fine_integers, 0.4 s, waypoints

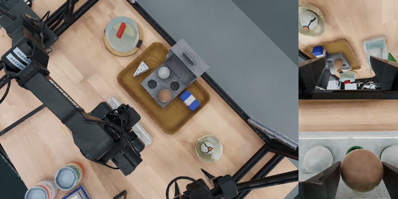R -14 12 83, -13 1 -99, 2 100 1, 46. L -66 260 164, -16 -47 -87, 95 -31 0, 79. Camera -113 39 732, -4 -5 -100, -73 69 0
-1419,1208,8342,-276,-30136,-141,4597,-6607,26006,16358,22472,16255,-6002,7932

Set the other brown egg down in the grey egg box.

-6055,33,11395,-266,-30134,-129,3918,-6609,26003,16365,22478,16276,-6003,7960
